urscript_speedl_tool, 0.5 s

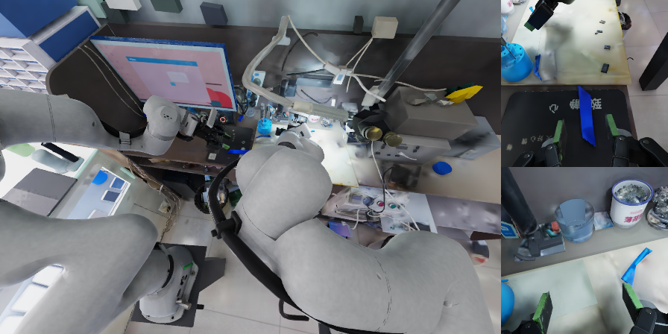R 191 678 561, 26 61 75, 95 -1 -32, 87. L -129 637 471, 76 64 -6, -7 0 -100, 53. Camera 724, -3 88 47, 100 3 0

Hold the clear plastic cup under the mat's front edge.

speedl(in_tool([0.040, 0.000, 0.055, -0.01, 0.07, 0.00]), a=5) # right
rq_move(1) # right
speedl(in_tool([-0.019, -0.001, 0.028, 0.00, 0.00, 0.00]), a=5) # left
rq_move(102) # left
